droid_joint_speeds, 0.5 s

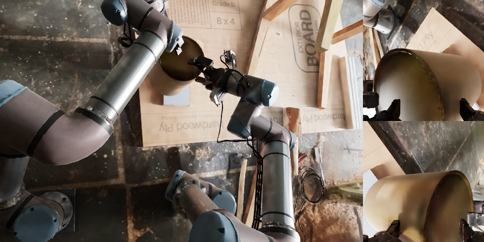R joints 63 -101 129 -130 -45 19, 507 -204 271, 47 56 -69, 45 52 72, 88. L joints 57 -54 62 -92 -129 10, 579 -120 267, -42 -49 -77, 49 59 -64, 88. Camera 189 101 1136, 14 -28 -95, -4 -96 28

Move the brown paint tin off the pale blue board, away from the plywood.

[0.14, 0.03, 0.01, -0.17, -0.04, 0.19, 0.00, 0.07, -0.04, 0.05, 0.04, 0.01, 0.08, 0.00]
